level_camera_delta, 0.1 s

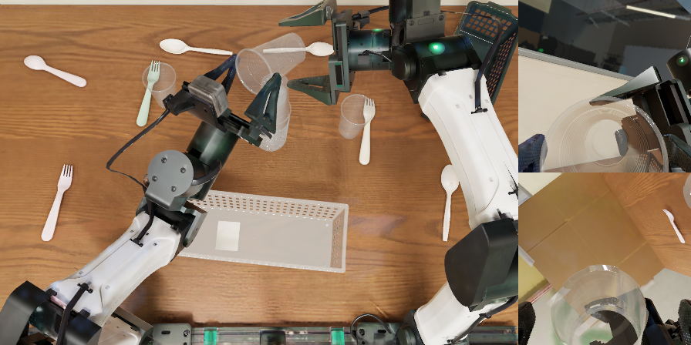R 52 576 388, -94 30 14, 16 79 -59, 91. L -3 551 341, 49 -32 81, 77 -27 -57, 72. Camera 904, 1 94 33, 100 -1 0

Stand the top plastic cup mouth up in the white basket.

R503500500501500500501 L502498495501503501499
